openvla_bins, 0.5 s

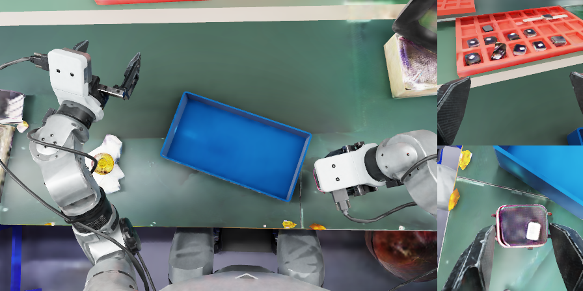R 192 54 630, -38 25 89, -22 -96 18, 44. L -169 -145 568, 30 -86 41, 96 27 -11, 82. Camera 700, -6 -15 -99

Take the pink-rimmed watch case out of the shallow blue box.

141 137 158 127 129 130 63 128 128 128 128 128 128 255
